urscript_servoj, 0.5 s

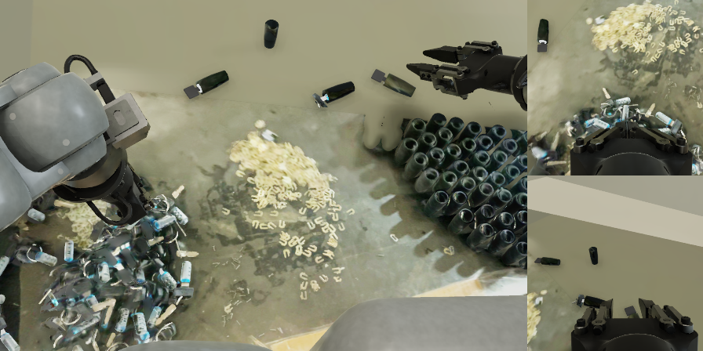R joints 38 25 -90 120 92 -16 16, 525 -95 131, 61 50 -62, 64 -77 0, 39. L joints 58 21 -9 -129 -58 42 31, 301 302 110, 16 -22 -96, -87 -50 -3, 3. Camera -2 219 839, 43 -9 -90, -4 -100 7
servoj([0.6554, 0.4279, -1.5728, 2.0885, 1.6077, -0.2755, 0.2786]) # right
rq_move(143) # right
servoj([1.0041, 0.3620, -0.1635, -2.2519, -1.0094, 0.7253, 0.5389]) # left
rq_move(247) # left

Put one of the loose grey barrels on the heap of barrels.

servoj([0.5075, 0.9187, -1.4661, 1.6844, 1.6843, -0.2606, 0.2293]) # right
rq_move(145) # right
servoj([1.3232, 0.4702, -0.2865, -2.2504, -1.1147, 0.6673, 0.3641]) # left
rq_move(255) # left
